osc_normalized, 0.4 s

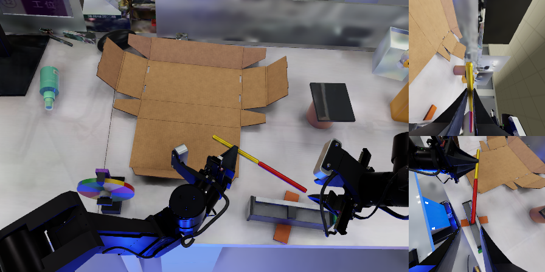R 300 -252 182, 26 59 -77, 91 -42 -1, 33. L 380 -92 157, 88 -48 -1, 1 0 100, 10. Camera -4 -1 857, 51 -3 -86, 6 -100 7

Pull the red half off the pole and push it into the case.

[0.009, 0.063, 0.001, 0.001, -0.008, -0.076, 0.27, 0.000, 0.000, 0.000, 0.000, 0.000, 0.000, 1.00]
